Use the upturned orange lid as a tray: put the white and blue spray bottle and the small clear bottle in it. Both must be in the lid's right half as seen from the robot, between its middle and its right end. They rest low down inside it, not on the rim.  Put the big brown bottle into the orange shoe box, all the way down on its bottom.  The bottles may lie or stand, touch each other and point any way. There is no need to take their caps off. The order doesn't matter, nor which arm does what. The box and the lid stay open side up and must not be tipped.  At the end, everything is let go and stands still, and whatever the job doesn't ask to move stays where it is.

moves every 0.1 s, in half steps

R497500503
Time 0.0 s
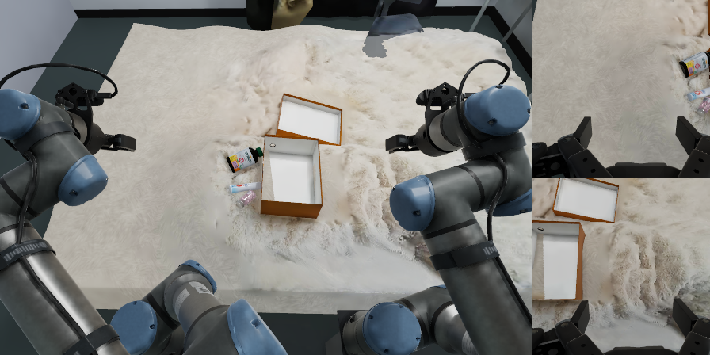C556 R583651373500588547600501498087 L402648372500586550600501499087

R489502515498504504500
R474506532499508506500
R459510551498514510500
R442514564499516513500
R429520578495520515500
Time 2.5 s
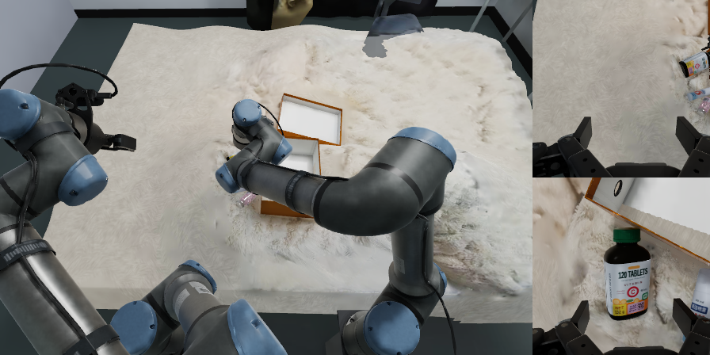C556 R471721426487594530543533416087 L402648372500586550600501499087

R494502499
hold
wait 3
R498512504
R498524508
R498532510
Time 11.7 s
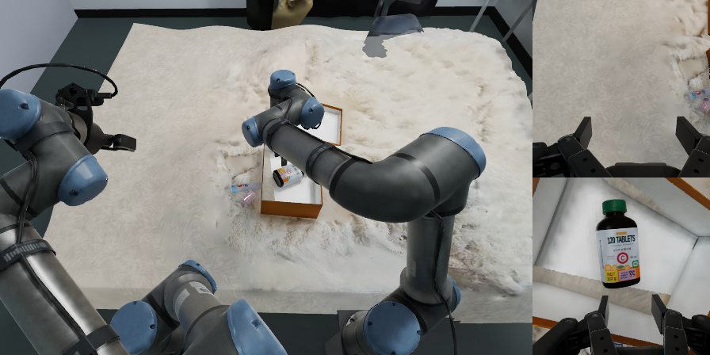C556 R505718416501599483542484410048 L402648372500586550600501499087

R422412464508504493500
R445446475504502495500
R476476489
hold
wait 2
R480508495502502496500
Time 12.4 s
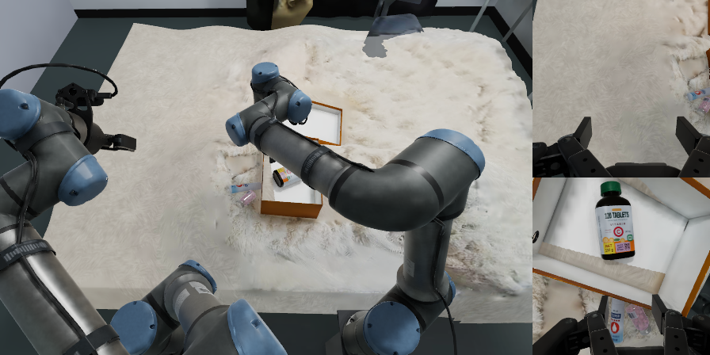C556 R497709412503599485540485410049 L402648372500586550600501499087

R430534481507506490500
R368566461512510483500
R332586440515510481500
R339584433516510483500
R386560447514508489500
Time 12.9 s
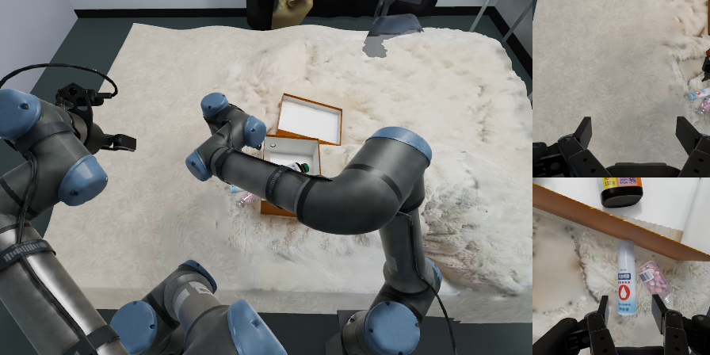C556 R470722403514599494533490406049 L402648372500586550600501499087

R445530475507504494500
R487510494
hold
hold
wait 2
R503514499499500502500
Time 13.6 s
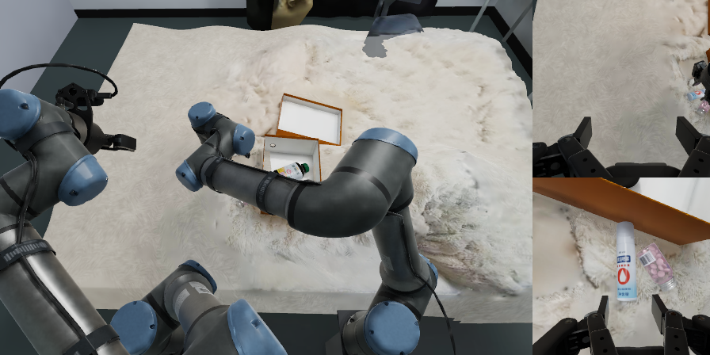C556 R463726400516599497531492405049 L402648372500586550600501499087

R504526500498500504500
R506536501497500505500
R506534501497500505500
R506530501497500505500
R505530498
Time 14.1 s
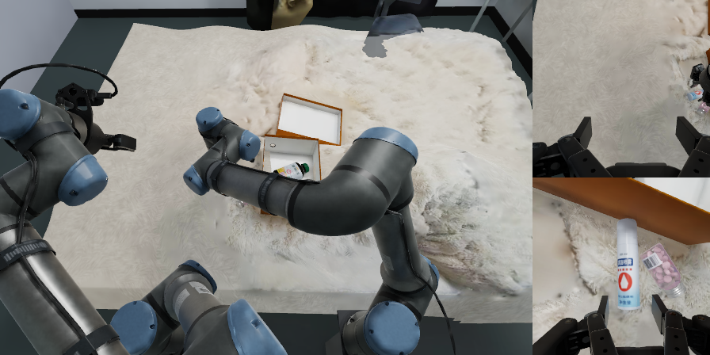C556 R464732400512599495532492406049 L402648372500586550600501499087

R505532498498500504500
R505536498
R505534498498500504500
R503532499
R503524497
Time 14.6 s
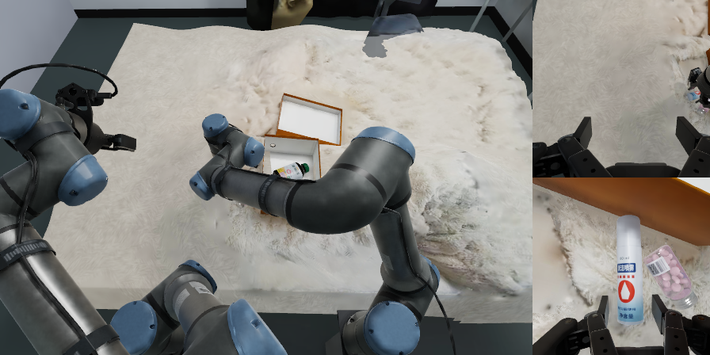C556 R465739400510599495532492406049 L402648372500586550600501499087

R503518499
R503510499500500500460
R500506500500500500460
R501502498500500500460
R501502498500500500470
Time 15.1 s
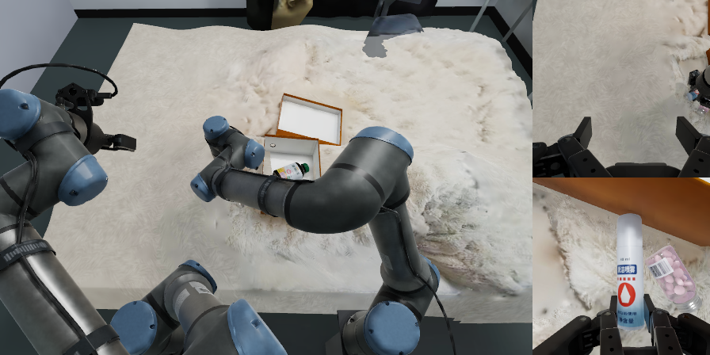C556 R465741400509599495532492406029 L402648372500586550600501499087

R501502498500500500471
R501502498500500500471
R501500498
R501500498
R501500498
R501500498
R493456501
R484410501
R481372507502506501490
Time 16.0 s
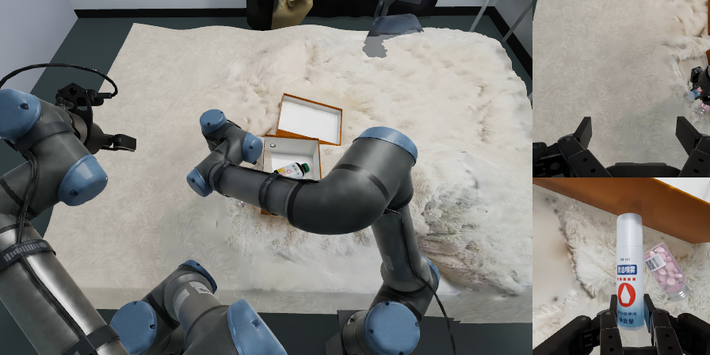C556 R464732400510599494532492405028 L402648372500586550600501499087

R486370511505510503490
R513380530510520502490
R534388546514524502490
R559406564514530502490
R565414569514530502490
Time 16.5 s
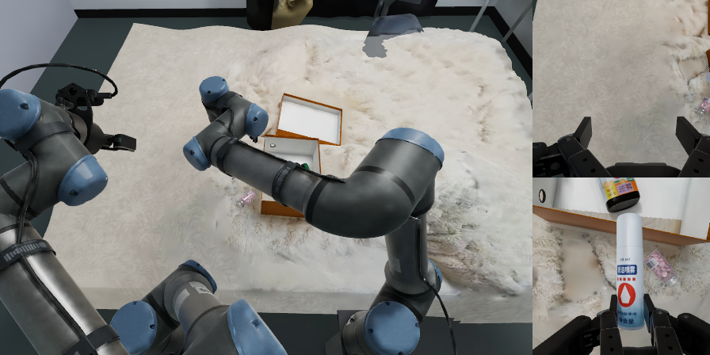C556 R469707409508600501515500401028 L402648372500586550600501499087

R574422574514528504490
R574424574512524503490
R549452547508512502490
R521478521503506499490
hold
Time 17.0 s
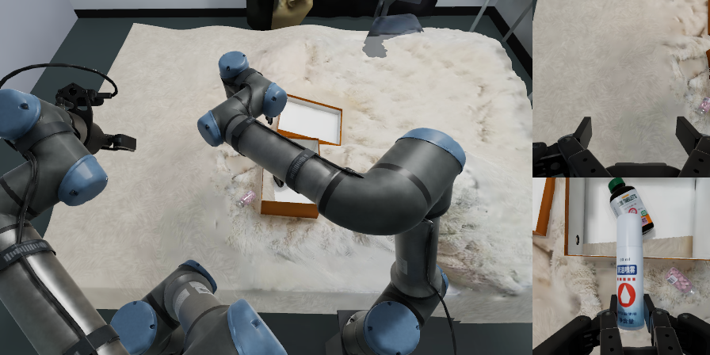C556 R481696420508599506503506400028 L402648372500586550600501499087

hold
hold
hold
R501504518502502501490
R510522569505508503490
R531546639509518504490
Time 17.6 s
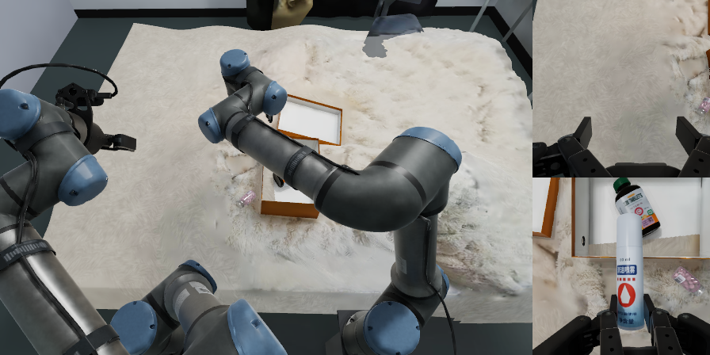C556 R481697423507599507501507400028 L402648372500586550600501499087

R561576706513528506490
R598604752517534506490
R575576671512524503490
R605590678513526501490
R645612697514532502490
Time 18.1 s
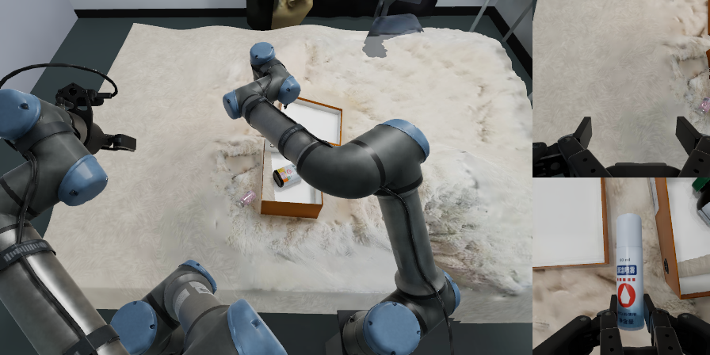C556 R501717471507598517478518404028 L402648372500586550600501499087

R633602675514528502490
R649606650513526500490
R671614640513528500490
R654598624513524500490
R638590588509520500490
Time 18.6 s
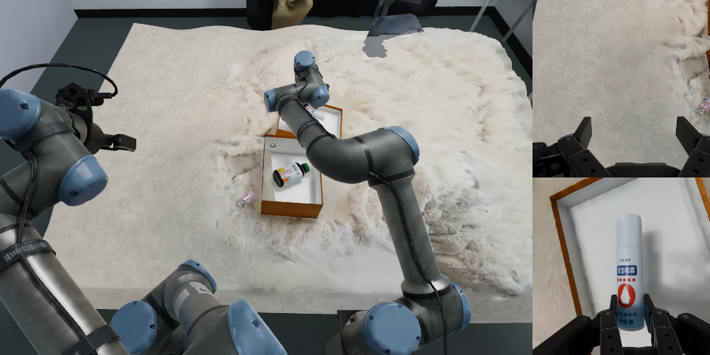C556 R535741505510596525458527413028 L402648372500586550600501499087

R622578569509516500490
R626574571509518500490
R558536527504508500490
R513508506
hold
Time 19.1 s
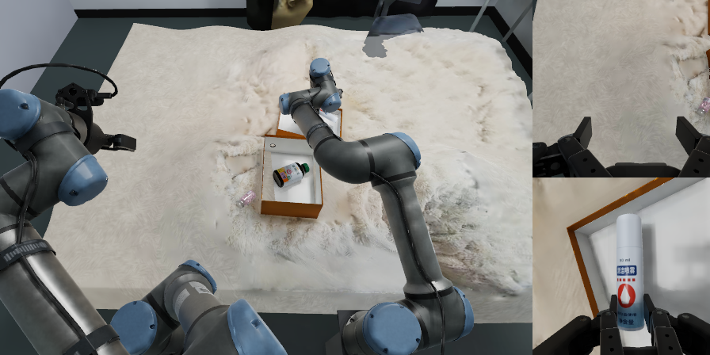C556 R552753514513595528451531418028 L402648372500586550600501499087

R501496503
R501496503
hold
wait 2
R502512496
R503524495
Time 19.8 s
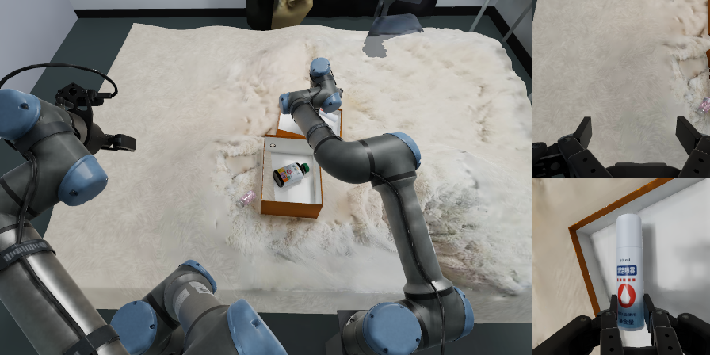C556 R552753514513595528451531418028 L402648372500586550600501499087

R503534495
R503534495
R503526495
R502520496
R500514500
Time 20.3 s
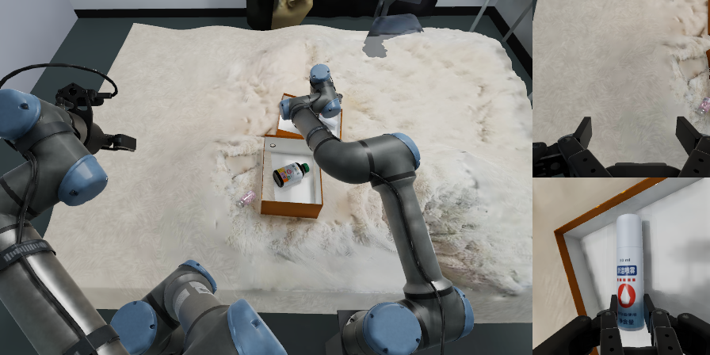C556 R553759513513595528451531418028 L402648372500586550600501499087

R500510500500500500514
R500504500500500500514
R500500500500500500514
R500500500500500500507
hold
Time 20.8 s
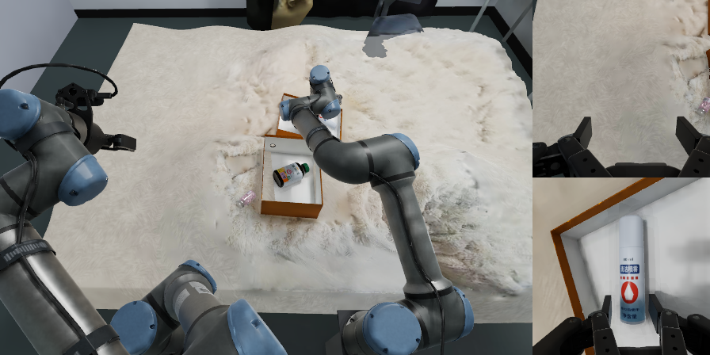C556 R553760513513595528451531418042 L402648372500586550600501499087

hold
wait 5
R489462482
R477426463
R462398443500500500518
R456400438500500500518
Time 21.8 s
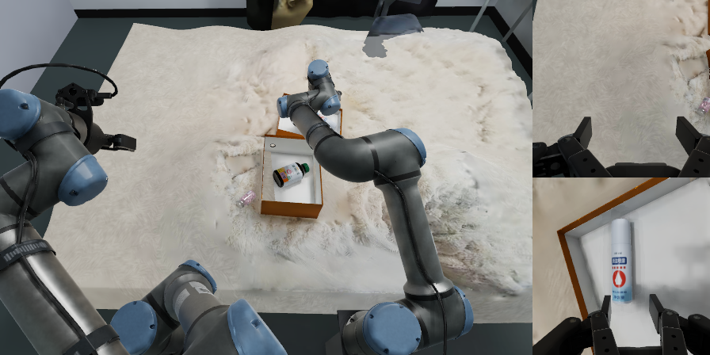C556 R549748507513595528451531418050 L402648372500586550600501499087

R453408430497494497516
R451410429495486496500
R450410426494478493500
R450412426493474492500
R449416424491470491500
